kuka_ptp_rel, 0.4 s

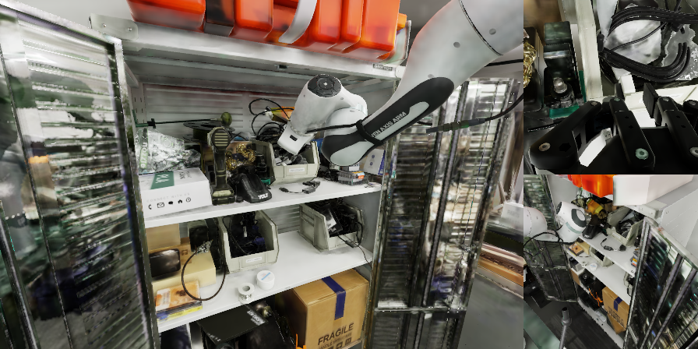R joints 2 16 -1 -101 -63 163 -113, 801 12 446, 79 -25 -56, -28 -96 5, 27. Camera 162 450 545, 86 -46 -21, -47 -88 0

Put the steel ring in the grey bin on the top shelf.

PTP_REL {A1 1.08, A2 -4.48, A3 -3.64, A4 -5.86, A5 -19.23, A6 -1.03, A7 19.32}
